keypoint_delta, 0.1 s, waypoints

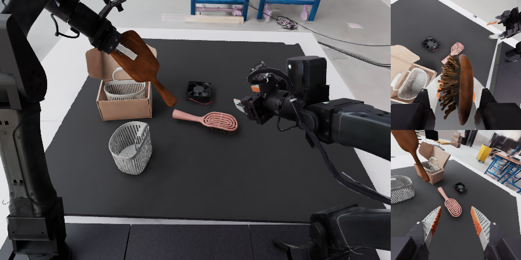R 141 399 533, -45 42 79, 77 -25 58, 57. L -164 324 610, 69 70 17, 41 -19 -89, 42. Camera 627, 1 70 71, 100 -2 0

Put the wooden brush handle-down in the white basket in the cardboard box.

R513498513517545474533563473 L475495487457518589492488514
